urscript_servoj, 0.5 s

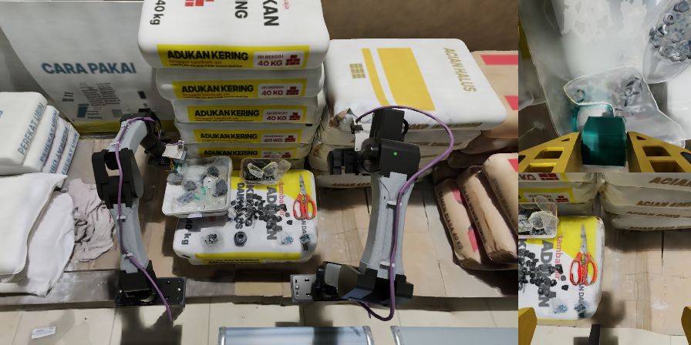R joints -13 76 97 -83 -5 -12, 273 -316 381, 47 -2 -88, 0 -100 2, 93. L joints 4 138 113 -70 19 106, 448 251 94, -5 -34 -94, -98 19 -1, 26. Camera -113 -43 1036, 48 -3 -88, -2 -100 2
servoj([-0.2187, 1.3280, 1.6927, -1.4487, -0.0847, -0.2008]) # right
rq_move(0) # right
servoj([0.0739, 2.4074, 1.9785, -1.2270, 0.3392, 1.8541]) # left
rq_move(184) # left

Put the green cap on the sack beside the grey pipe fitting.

servoj([-0.1904, 1.8873, 1.4704, -1.0695, 0.2927, 1.4011]) # left
rq_move(197) # left
